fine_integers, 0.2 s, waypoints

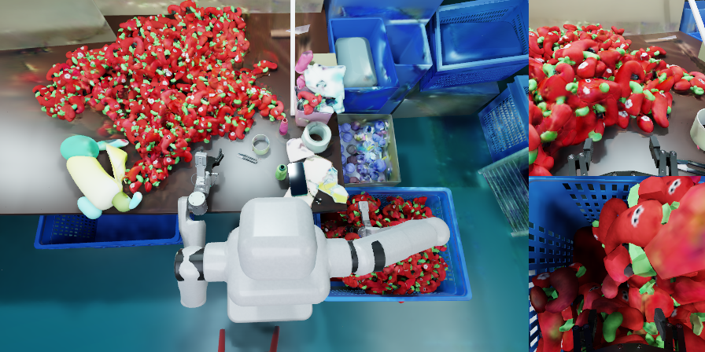R 160 -447 -216, 30 -5 -95, -4 -100 4, 69. L 466 236 134, 96 -13 -27, -14 -99 -3, 70. Camera -23 40 1227, 32 -2 -95, -5 -100 1
16006,-44714,-21561,30609,-476,4765,6933,46583,23597,13352,24451,-1986,18618,7000

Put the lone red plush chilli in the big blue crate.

15955,-44531,-21528,30742,-373,4752,6979,46583,23597,13352,24451,-1986,18618,7000
